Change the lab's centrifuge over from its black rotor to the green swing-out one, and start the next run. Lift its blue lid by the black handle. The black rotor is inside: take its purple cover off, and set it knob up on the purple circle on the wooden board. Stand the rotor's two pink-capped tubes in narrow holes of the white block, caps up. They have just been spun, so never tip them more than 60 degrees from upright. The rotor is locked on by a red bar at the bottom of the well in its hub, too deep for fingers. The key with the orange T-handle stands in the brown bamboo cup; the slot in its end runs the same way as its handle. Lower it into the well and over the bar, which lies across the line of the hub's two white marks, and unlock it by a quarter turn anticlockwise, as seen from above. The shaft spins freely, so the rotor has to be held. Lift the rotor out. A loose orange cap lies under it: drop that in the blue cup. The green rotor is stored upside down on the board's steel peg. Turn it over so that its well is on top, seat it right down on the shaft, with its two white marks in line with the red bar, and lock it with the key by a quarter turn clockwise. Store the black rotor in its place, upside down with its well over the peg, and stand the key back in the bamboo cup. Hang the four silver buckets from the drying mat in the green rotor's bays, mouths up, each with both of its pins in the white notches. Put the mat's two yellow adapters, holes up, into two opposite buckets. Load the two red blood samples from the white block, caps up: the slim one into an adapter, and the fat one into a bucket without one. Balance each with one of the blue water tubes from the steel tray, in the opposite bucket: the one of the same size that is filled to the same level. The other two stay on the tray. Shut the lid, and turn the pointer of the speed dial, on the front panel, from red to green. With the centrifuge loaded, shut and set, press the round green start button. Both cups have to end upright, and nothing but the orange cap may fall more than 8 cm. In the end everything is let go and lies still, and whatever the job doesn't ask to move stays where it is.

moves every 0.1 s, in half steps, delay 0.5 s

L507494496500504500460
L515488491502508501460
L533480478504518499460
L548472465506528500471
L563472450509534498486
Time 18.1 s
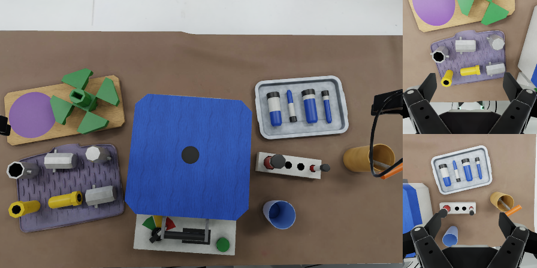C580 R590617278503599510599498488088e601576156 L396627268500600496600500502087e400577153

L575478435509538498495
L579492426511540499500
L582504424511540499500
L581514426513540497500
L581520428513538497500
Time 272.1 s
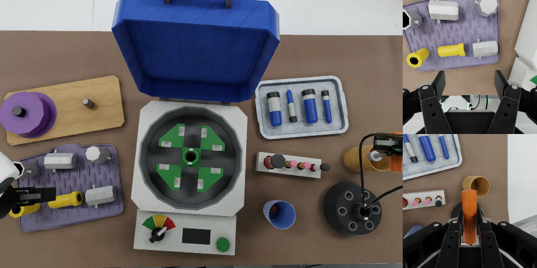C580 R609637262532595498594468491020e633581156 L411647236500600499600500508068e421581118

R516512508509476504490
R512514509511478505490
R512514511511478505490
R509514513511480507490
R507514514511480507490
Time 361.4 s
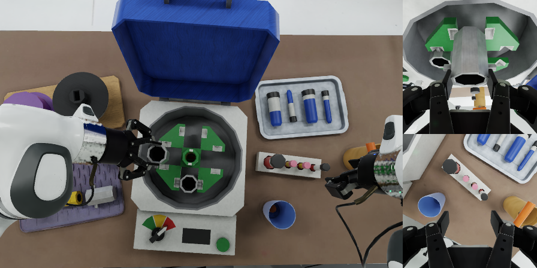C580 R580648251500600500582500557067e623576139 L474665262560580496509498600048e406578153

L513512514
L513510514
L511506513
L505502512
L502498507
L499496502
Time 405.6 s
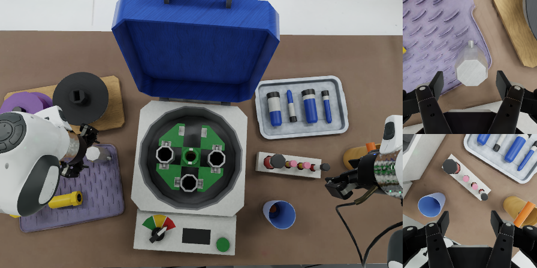C580 R580648251500600500582500557067e623576139 L421691262500600498535502594072e404578155

L503536511
L503530511
L503524511
L503520511
L503518511
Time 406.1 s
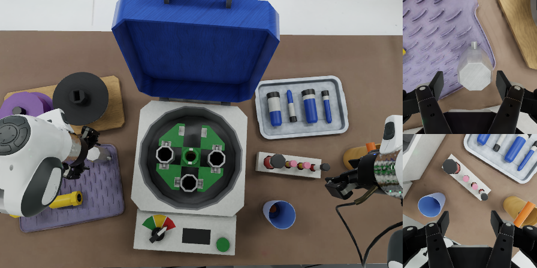C580 R580648251500600500582500557067e623576139 L421694262500600498535502594072e404578155

L502516509
L502512507
L501506504
hold
L500496500502498501460
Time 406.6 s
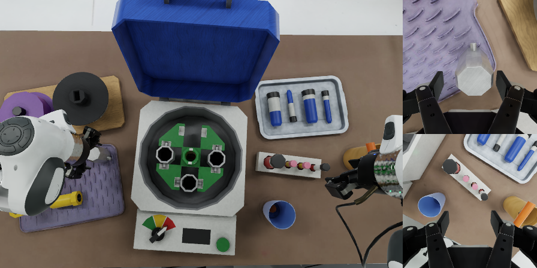C580 R580648251500600500582500557067e623576139 L421697262500600499535501594072e404578157

L500496500502498501460
L500496500502500501460
L499496498500500500460
L499496498500500500460
L499496498500500500460
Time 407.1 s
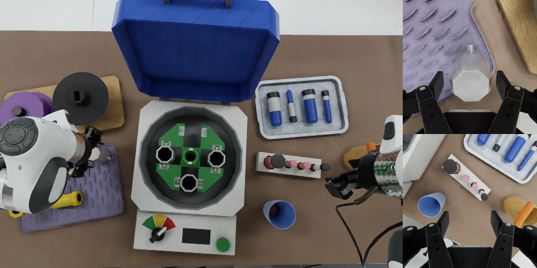C580 R580648251500600500582500557067e623576139 L421698263500600499534501594071e403579158

L499496498500500500460
L499496498
L499496498
L499496498
L499496498
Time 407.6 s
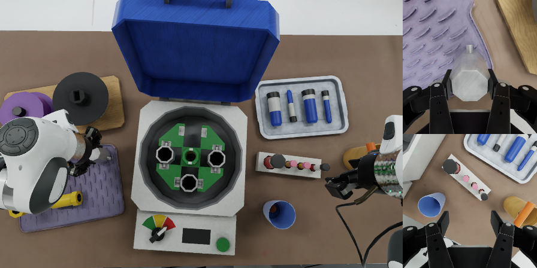C580 R580648251500600500582500557067e623576139 L422698263500600500534500594049e403579158

L499496498
L499496498
L499496498
L499496498
L499496498
L499496498
L499496498
L499496498
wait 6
R500496500499504502500 L500494500
R498492499498508506500 L500488500
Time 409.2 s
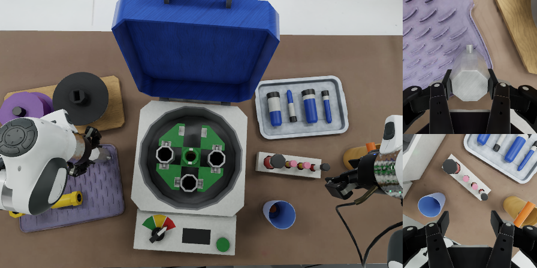C580 R580648251500600500582500557067e623576139 L421698263500600500534500594049e404578157

R492480498497518512500 L502468501501502498490
R488472497495526519500 L504448501501504496490
R477462492493534527500 L511426499502510486490
R472458488491540533500 L519410499504516478490
R465458483488542536500 L530404496505522466490
R460458479486542538500 L537406491506528460490
R454462478484542537500 L547412486509530457490
R450466477482542537500 L554418485512532456490
R448468478482542537500 L562424483514532454490
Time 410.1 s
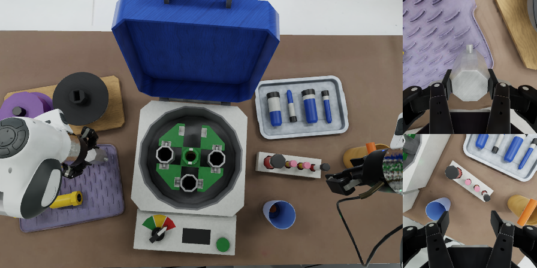C580 R578643252491600500589508545067e623576139 L422689262503600500537499593049e404577152

R448472478480542536500 L567428480516532455490
R447474480480542536500 L570430477519532453490
R445476481480542538500 L569432473519530453490
R445480481478542538500 L570434471520528454490
R444484479476540537500 L569434473522528454490
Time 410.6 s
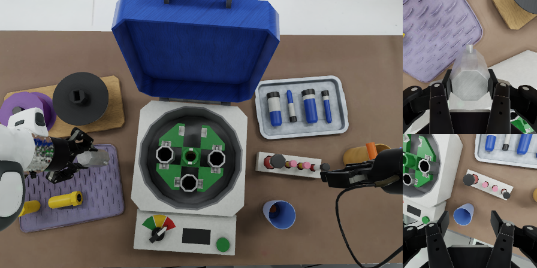C580 R570638250471596497594528519067e625577138 L429673259528596502550484585049e403576142

R444486477473540538500 L571434473524526455490
R444486477473538538500 L573434474527524453490
R444488477471538538500 L573436474529522454490
R446486478469536537500 L571436473529522454490
R446486478468536537500 L572438471531520454490
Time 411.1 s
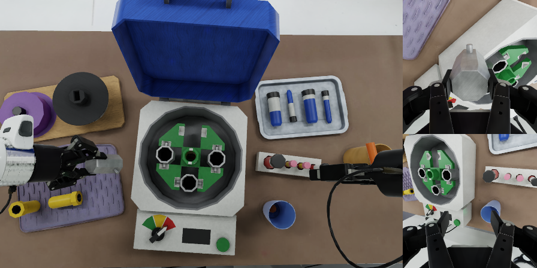C580 R560633249453588495588546491067e625577137 L441660254554584504558460571049e402576135

R446486478468536537500 L573438474531518454490
R446486478466534536500 L573438474533516455490
R446486478466532536500 L573440476533514455490
R446486478464532536500 L573440476533512455490
R446484478461530537500 L572440478535510455490
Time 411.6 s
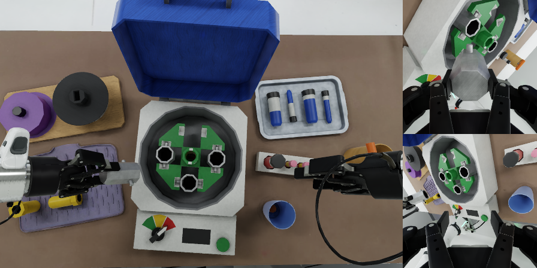C580 R550632247436577493573558463067e626577137 L454649248576565505553434553049e400576128

R444484477461528537500 L574442478535508455490
R444484479459526537500 L575444481535506455490
R444484479457526536500 L577448483535504455490
R445484481457524536500 L576452485535504455490
R447486482456522534500 L573460490531502461490
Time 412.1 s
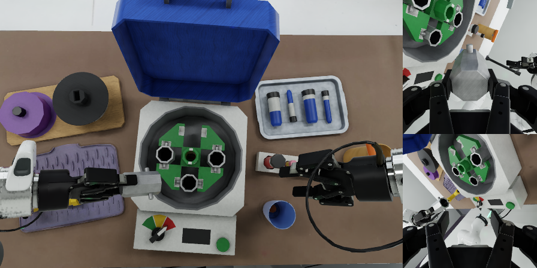C580 R539630245421560492551558436067e627577137 L470637242592539507535411530049e397577124

R448486484456522534500 L569468497528500464490
R448488486454520533500 L556478507520498472490
R447490488454518533500 L544488514513496481490
R448492493452516533500 L530498520507496487490
R447496496453516531500 L518504525502496492490
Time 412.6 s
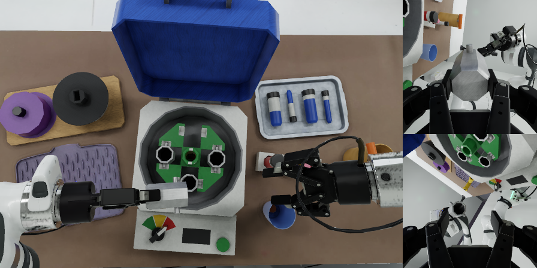C580 R529629242410542490531547417067e627577138 L485628236599512507511401508049e396577123

R448498501453514529500 L514506526500496494490
R450502503456510526500 L511508528499496496490
R459504506464508519500 L509508527499496496490
R465504507471506517500 L510508525
R471502509476506514500 L510508523
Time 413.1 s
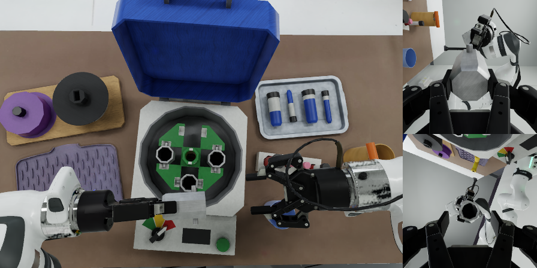C580 R519626239403520490516527405067e628577141 L490625234600502507502400500049e395577123

R475500510480504513500 L509504519
R477502508482504512500 L507500514
R479502509482504512500 L504496509
R477502508482504512500 L501494502
R479502509483504510500 L499494498
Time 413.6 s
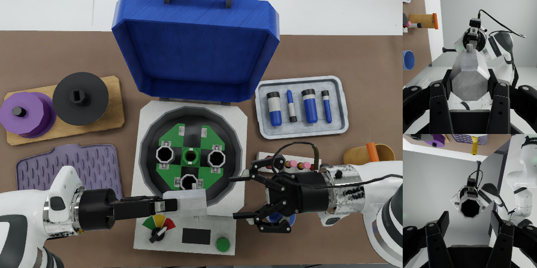C580 R513626238401509490511511401067e626577144 L490626236600501509501400500049e396577125

R485504510488504507500 L499496496
R491504512490504506500 L497498495
R496502514493504504500 L497500495
R499500512495502505500 L497500495
R499500512495502505500 L497500495
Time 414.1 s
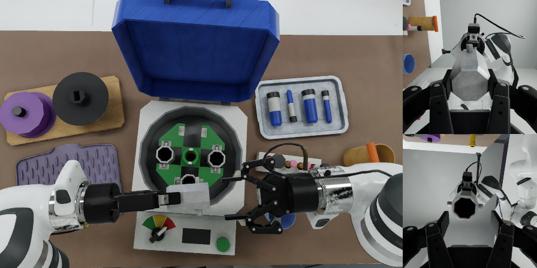C580 R509626237401503490510504401067e624577146 L492626238600500509500400500049e397576127

R497500512495502505500 L497500495
R495502511495504503500 L497500495
R496504509 L497500495
R497502505 L497500495
L497500495
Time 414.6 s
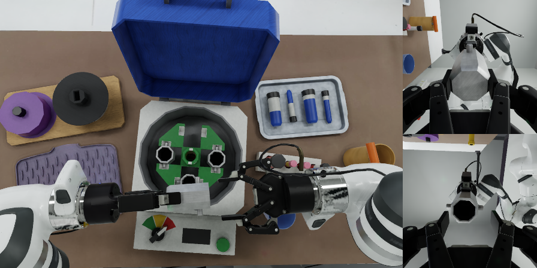C580 R508626237401502490510502401067e623577146 L492626238600500509500400500049e397576127

L497500495
R499496502 L497498495
L497498495
L497498495
L499498498
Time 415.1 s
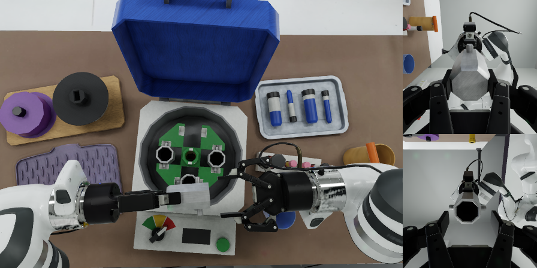C580 R508627238400500491509499400067e622576147 L492626238600500509500400500049e397576127

hold
hold
hold
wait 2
R490500497
R482500497
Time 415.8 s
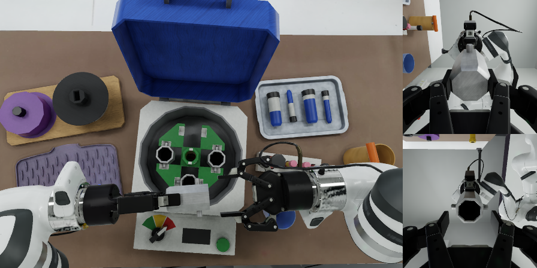C580 R508626239400500492508500400067e622576147 L491626237600500509500400500049e396576127

R476498496
R480500497
R480502497
R482502499
R479504501
R477504500
R477506500
